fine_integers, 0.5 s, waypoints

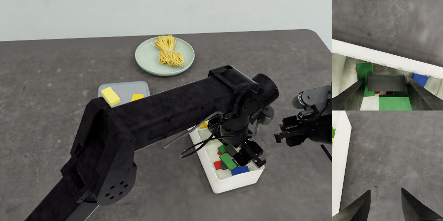R 291 -294 100, 67 12 -73, 18 -98 0, 36. L 277 -167 35, 10 -20 -97, -91 -41 0, 50. Camera -73 29 609, 65 -6 -76, -10 -100 0
29093,-29360,9977,-28516,-2504,-11205,3593,27693,-16719,3498,25286,-16330,2890,4998

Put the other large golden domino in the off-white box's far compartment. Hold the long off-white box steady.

29079,-29380,9969,-28522,-2507,-11205,3632,27919,-15021,7624,25391,-16187,2915,4930
